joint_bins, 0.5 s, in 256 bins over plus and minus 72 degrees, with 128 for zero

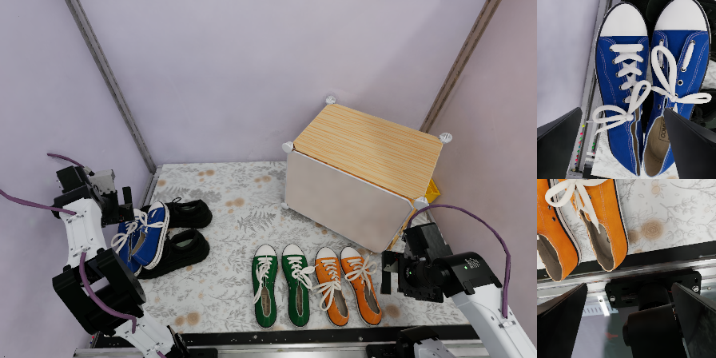R joints 10 49 54 -76 5 21, 130 -282 170, 33 -3 -94, -18 -98 -4, 86. L joints 34 99 90 -48 11 18, 355 522 191, 55 14 -82, 23 -97 -1, 84. Camera -110 64 894, 66 -1 -75, -2 -100 0

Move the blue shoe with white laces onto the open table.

128 128 128 128 128 128 255 125 138 125 130 116 125 248
